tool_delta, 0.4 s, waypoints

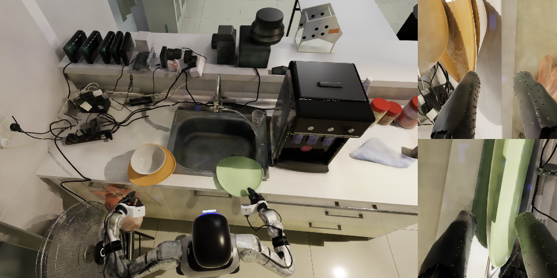R 174 1107 437, -37 41 83, -11 -91 40, 28. L -369 1043 395, 16 58 80, -9 81 -57, 28. Camera 1133, -2 83 56, 100 2 0

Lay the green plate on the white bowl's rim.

R501500501500500500496 L500500500500500500501
